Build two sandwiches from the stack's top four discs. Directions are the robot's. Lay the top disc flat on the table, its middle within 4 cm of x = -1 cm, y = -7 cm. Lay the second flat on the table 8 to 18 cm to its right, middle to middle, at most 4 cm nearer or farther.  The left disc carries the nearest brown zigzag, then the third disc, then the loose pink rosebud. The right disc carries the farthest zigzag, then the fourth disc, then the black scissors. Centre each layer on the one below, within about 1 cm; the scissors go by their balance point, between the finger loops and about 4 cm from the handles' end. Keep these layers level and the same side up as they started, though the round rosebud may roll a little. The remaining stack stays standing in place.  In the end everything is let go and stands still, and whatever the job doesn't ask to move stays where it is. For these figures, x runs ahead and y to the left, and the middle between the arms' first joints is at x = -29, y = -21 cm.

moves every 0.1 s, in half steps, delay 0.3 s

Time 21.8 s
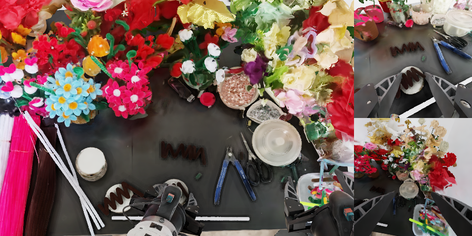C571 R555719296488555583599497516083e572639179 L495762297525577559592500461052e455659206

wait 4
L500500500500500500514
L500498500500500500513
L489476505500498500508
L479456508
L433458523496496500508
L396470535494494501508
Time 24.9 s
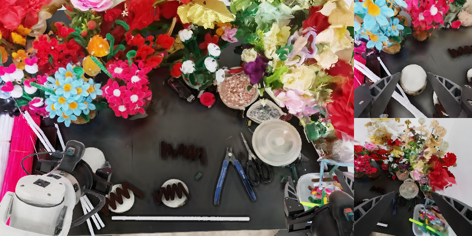C571 R555719296488555583599497516083e572639179 L450755311520583552595498468059e435658212

L500500500500500500493
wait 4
L507488491
L514474483
L533482457
L547494435
L559514422
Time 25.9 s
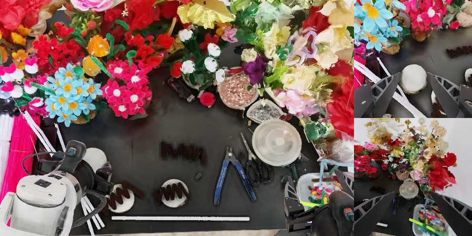C571 R555719296488555583599497516083e572639179 L452753310520583552594498467059e436657209

L556520430
L535528456
L517534476
L501526492
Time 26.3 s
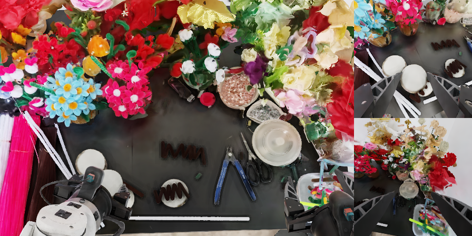C571 R555719296488555583599497516083e572639179 L463755296519583553595498468059e439656201

L500518498
L498508502
hold
hold
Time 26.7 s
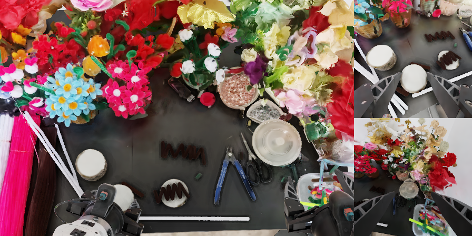C571 R555719296488555583599497516083e572639179 L465760293520583552595498467059e442656199

hold
L498500500500500502514
L498500500500500500509
L498482504
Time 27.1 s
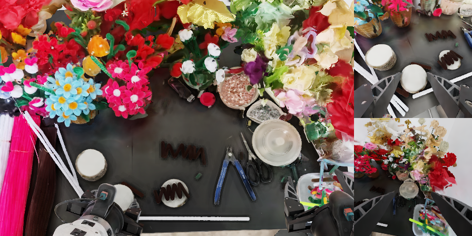C571 R555719296488555583599497516083e572639179 L465760293520583552595498468059e442656200

L495462508
L472458535
L453464559
L439474580
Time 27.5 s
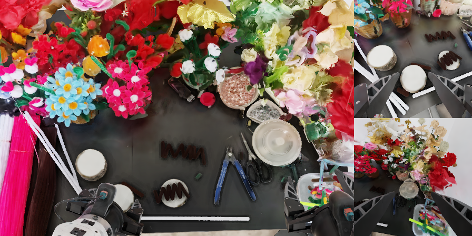C571 R555719296488555583599497516083e572639179 L465757293520583552595498467068e440656201

L441484580
L451494557
L466496534
L485500512
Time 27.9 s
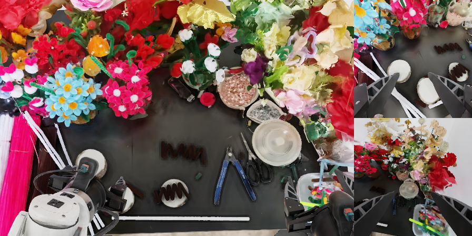C571 R555719296488555583599497516083e572639179 L456752305520583552594498467068e437656205

L491498507
L498500500
hold
hold
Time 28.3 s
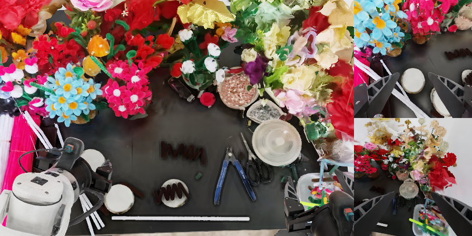C571 R555719296488555583599497516083e572639179 L451751312520583553594498467068e434657211

L496512498
L497524494500498502500
L499524494
L500518498
L498512502
L502508500
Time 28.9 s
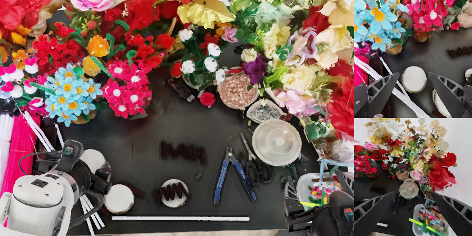C571 R555719296488555583599497516083e572639179 L450755311519583552595498468068e435658211

L502504500500500500483
L500502500500500500483
L500500500500500500491
L500500500500500500492
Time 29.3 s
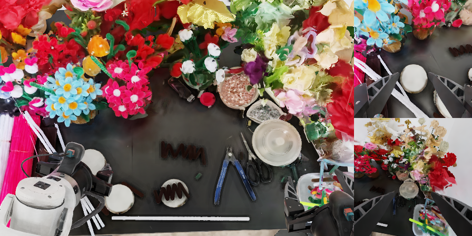C571 R555719296488555583599497516083e572639179 L450756311519583552595499468061e436658212

L500500500500500500492
L500500500500500500492
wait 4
L515486496
L529472491
L569480479
L598496469
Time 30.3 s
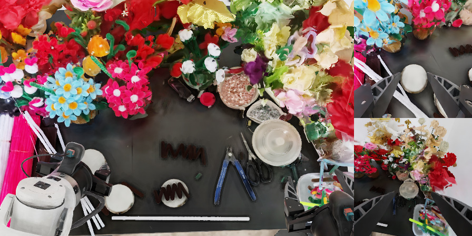C571 R555719296488555583599497516083e572639179 L451756310518583552595499469059e437658211

L617508459
L611510462
L613510462
L611512460
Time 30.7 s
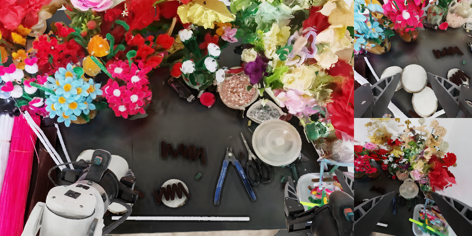C571 R555719296488555583599497516083e572639179 L465754306518583553595499469059e442658207

L582520467
L555528478
L521526488
L508520497
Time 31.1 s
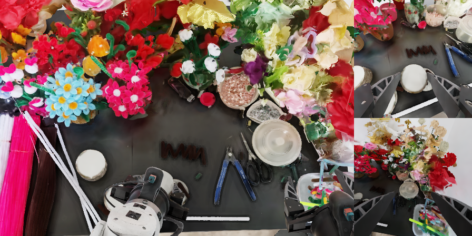C571 R555719296488555583599497516083e572639179 L490756298519583553595498468059e454659204

L498510500
L498502502
hold
hold
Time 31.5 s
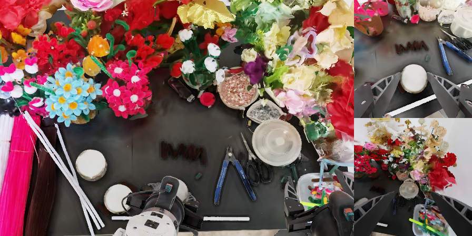C571 R555719296488555583599497516083e572639179 L493760296519583552595498468059e457659205

L498500500500500500514
L498500500500500500509
R491520507492498499460 L494474499
R483540512484498498460 L490448499502498500500
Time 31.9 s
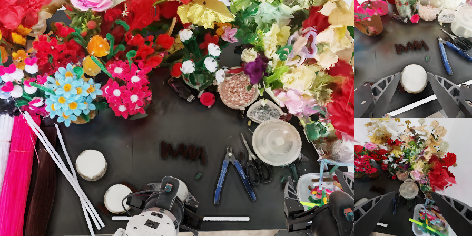C571 R555719296488555583599497516083e572640179 L493760296519583552595498468063e457659205

R469564527474496495460 L460424494508494497514
R460584534466494494472 L431414486512492497514
R455588541464494494485 L411412482514490498508
R455590541462494494495 L411412482515490496500
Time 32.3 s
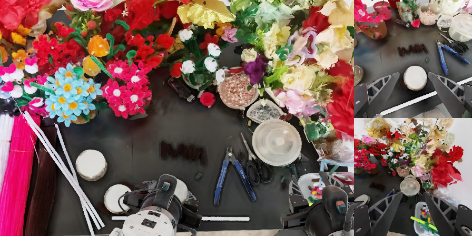C571 R552728297488566575598497518037e570645185 L489751296519582555595498470074e454656198

R455590543462494496500 L405414481516490498500
R455588543464494496500 L407414482516490498500
R466564534474496495500 L408416480515490496500
R475542523482496496500 L406414479516490498500
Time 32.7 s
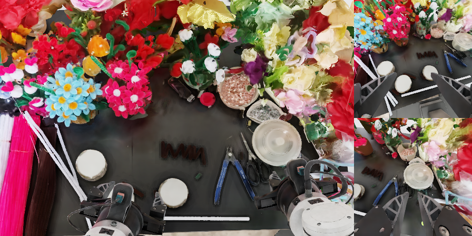C571 R543748304489585552597499523021e566655202 L469734292515575564597500477082e445648184

R489522511490498499500 L406414479516490500500
R495504506 L408418478514490498500
L423432483512492499500
L441448485508494501500
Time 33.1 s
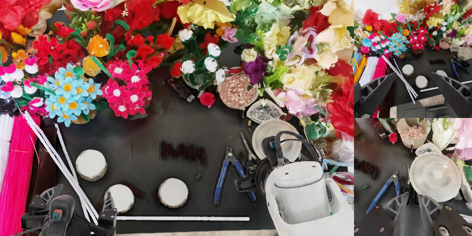C571 R538758309490591539597500525021e561660217 L450716288511567573599500485082e438636172

L473472493
L492492497
hold
hold
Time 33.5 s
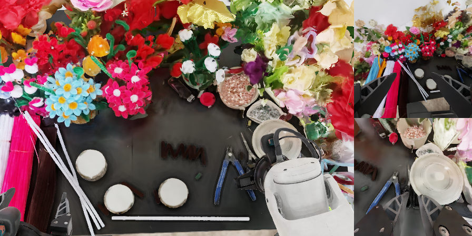C571 R538758309490591539597500525021e561660218 L437706285508562578599501490082e436628166

hold
R500512498500498500500
R503524494502496500500
R505526494
R506520497
R502512502
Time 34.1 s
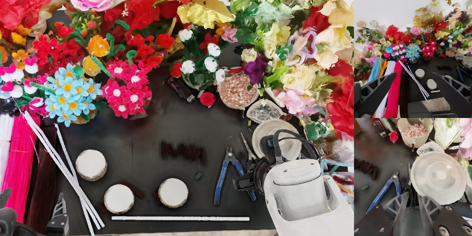C571 R538760308489591540596501526021e561660218 L437706285508562578599500489082e435627166

R502508504
R500504504500498498479
R498500502500498500479
R498500502500500500489
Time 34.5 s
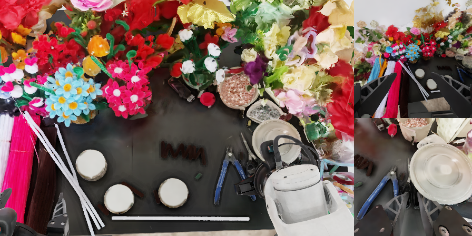C571 R539763307489591539596500527021e561660220 L437705285508562578599500489082e435627166

R502500502500500500489
R502500502500500500489
hold
hold
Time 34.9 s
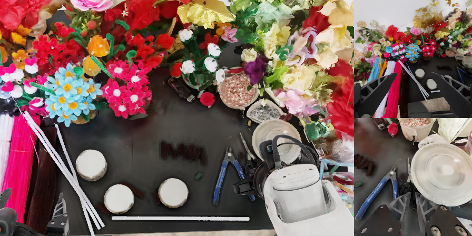C571 R538764308489591539596500527012e561660219 L437705285508562578599500489082e435627166

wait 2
R499484494
R495470487
R469466470
R446470458500498498490
R412480456500486500490
R399488465500474502490
R394492472500468502490
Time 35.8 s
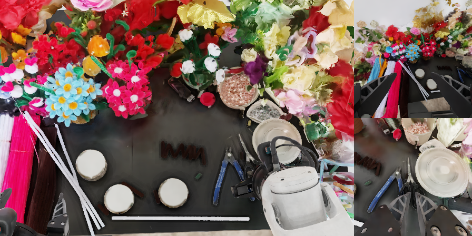C571 R533757303489591539596499528012e561660215 L437705285508562578599500489082e435627166

R390494476500464500490
R392496480502464500490
R396498480502464502490
R427508488500476502490
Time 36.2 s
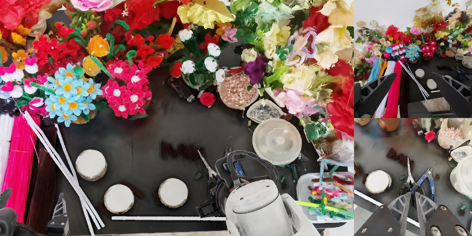C571 R513756296481592535588499548012e558660214 L437705285508562578599500489082e435627166

R452516495500486500490
R478518498500492498490
R490516499
R498508502
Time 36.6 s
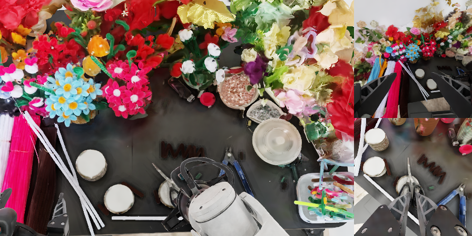C571 R498758293475591532578500563012e555661218 L437705285508562578599500489082e435627166

R496502500
R496498500
R496498500
hold
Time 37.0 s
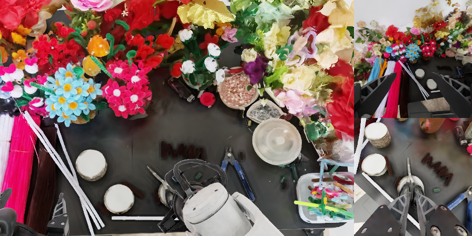C571 R497760293475592531577500564012e554661220 L437705285508562578599500489082e435627166

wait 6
R500500500500500500514
R500500500500500500510
R500500500500500500507
hold
hold
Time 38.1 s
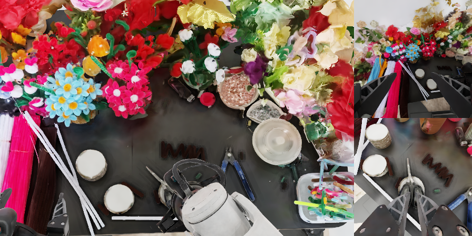C571 R496759293474591531577500564022e554661220 L437705285508562578599500489082e435627166

hold
R500478502
R502456502500502502500
R513456542506512505500
R528468578509522507500
R536488607513528508489
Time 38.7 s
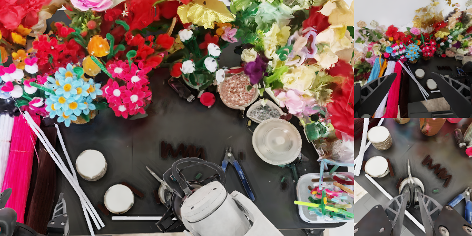C571 R496755294474591531577500564022e554661220 L437705285508562578599500489082e435627166

R538506615513528508489
R542518611511530505494
R542516613511530505500
R538514611511530505500
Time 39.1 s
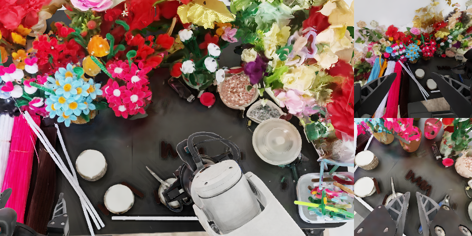C571 R502752312475587543587500550012e551661224 L437705285508562578599500489082e435627166

R540514611514530504500
R529512580510520503500
R522510553504514502500
R511506525502508500500
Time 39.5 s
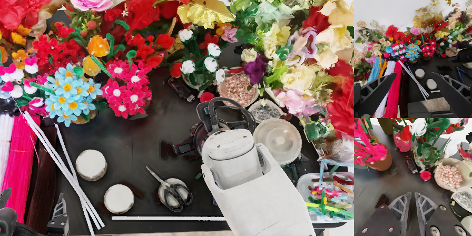C571 R509755335483581556595499530011e546660237 L437705285508562578599500489082e435627166

R503500510
hold
hold
hold
